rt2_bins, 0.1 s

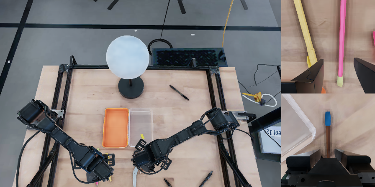R -159 -62 17, 4 6 -100, -57 -82 -7, 28. L -198 199 56, 1 0 -100, -8 100 0, 37. Camera -295 6 1051, 42 -1 -91, 1 -100 1

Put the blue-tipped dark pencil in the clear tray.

0 128 128 128 128 127 128 255 128 128 128 128 128 128 139
